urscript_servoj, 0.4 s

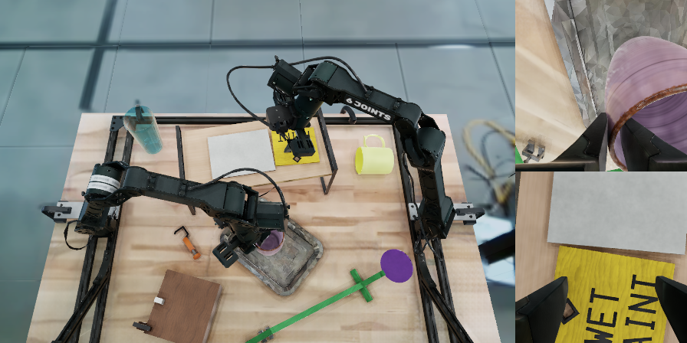R joints -29 119 117 -75 -15 -44, 191 -52 200, -11 34 -93, 96 27 -2, 61. L joints -8 119 100 -60 8 -140, -74 19 126, -16 -19 -97, 67 -74 3, 8. Camera -312 4 1072, 43 1 -91, 1 -100 -1
servoj([-0.5086, 2.0844, 2.0428, -1.3008, -0.2652, -0.7729]) # right
rq_move(63) # right
servoj([-0.1316, 2.0825, 1.7444, -1.0521, 0.1405, -2.4355]) # left
rq_move(229) # left

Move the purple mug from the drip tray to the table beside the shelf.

rq_move(65) # right
servoj([-0.1344, 2.0639, 1.7339, -1.0513, 0.1387, -2.4410]) # left
rq_move(255) # left
